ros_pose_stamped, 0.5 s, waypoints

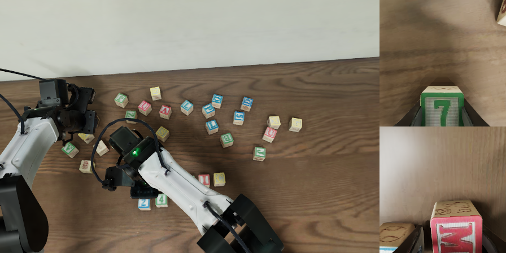R 359 114 17, -3 23 -97, 100 1 -3, 42. L 576 275 23, 46 -11 -88, -22 -98 1, 29. Camera 168 -15 749, 45 -2 -89, -7 -100 -1
right_pose: {position: {x: 0.3588, y: 0.1145, z: 0.0175}, orientation: {x: -0.700, y: -0.704, z: -0.071, w: 0.092}}
right_gripper: {position: 0.0416}
left_pose: {position: {x: 0.5763, y: 0.2751, z: 0.0227}, orientation: {x: 0.964, y: -0.105, z: 0.243, w: 0.031}}
left_gripper: {position: 0.0294}

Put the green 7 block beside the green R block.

right_pose: {position: {x: 0.3920, y: 0.1066, z: 0.1093}, orientation: {x: -0.750, y: -0.646, z: -0.114, w: 0.084}}
right_gripper: {position: 0.0569}
left_pose: {position: {x: 0.5845, y: 0.2757, z: 0.0715}, orientation: {x: 0.959, y: -0.106, z: 0.263, w: 0.025}}
left_gripper: {position: 0.0148}
